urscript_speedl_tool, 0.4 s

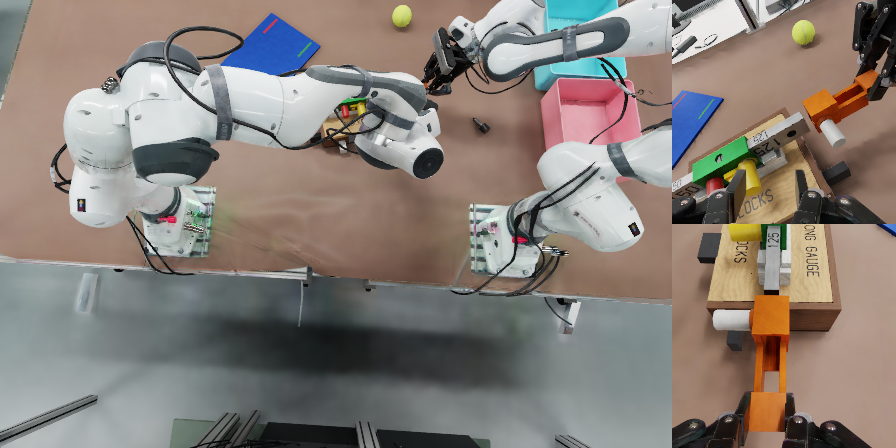R 274 923 636, -50 86 -9, -19 -1 98, 27. L 138 857 516, -14 65 74, 92 37 -15, 41. Camera 1035, 0 98 22, 100 0 0

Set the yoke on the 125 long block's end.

speedl(in_tool([-0.005, -0.002, 0.000, -0.01, -0.03, 0.00]), a=5) # right
rq_move(255) # right
speedl(in_tool([0.001, 0.062, -0.006, 0.06, 0.19, -0.59]), a=5) # left
rq_move(130) # left
